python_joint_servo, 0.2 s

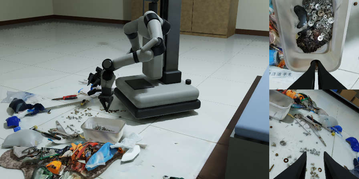R joints 25 40 -7 -113 -8 -22 -29, 454 -98 190, 62 75 -23, 75 -49 44, 27. L joints -33 57 -44 -98 26 67 -32, 458 326 188, 2 -3 -100, -60 -80 1, 4. Torso joints 31. Base. Camera 874 1851 879, -34 -88 -34, -93 36 0
right.servo_j([0.437, 0.706, -0.122, -1.965, -0.144, -0.380, -0.499])
right.gripper.move(0.027)
left.servo_j([-0.574, 1.001, -0.767, -1.705, 0.462, 1.163, -0.556])
left.gripper.move(0.004)
torso.move(0.031)
base.move(0.000, 0.000, 0.000)

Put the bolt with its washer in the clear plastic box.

right.gripper.move(0.028)
left.servo_j([-0.560, 0.982, -0.775, -1.624, 0.396, 1.117, -0.571])
left.gripper.move(0.000)
